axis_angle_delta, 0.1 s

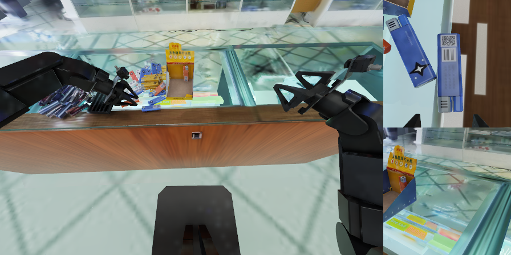R 511 -261 197, 85 52 -8, 53 -85 0, 99. L 567 257 60, 7 -64 -77, -99 -11 0, 36. Base. Camera 221 28 438, 50 -1 -87, -1 -100 0

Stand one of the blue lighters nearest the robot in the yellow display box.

right position: 0.0 0.0 0.0; gripper: 9.9
left position: 0.0 -0.3 -0.2; rotation: -0.44 0.15 -0.89 0.2; gripper: 3.6
base: 0.0 0.0 0.0
